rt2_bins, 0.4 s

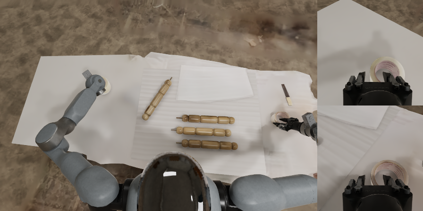R 436 -623 49, 49 29 -82, 50 -87 -1, 46. L 652 509 110, 44 37 -82, 64 -77 0, 46. Camera -1 0 1277, 40 7 -91, 3 -100 -6

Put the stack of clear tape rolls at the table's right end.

0 124 126 184 128 128 128 139 138 137 98 128 128 128 139
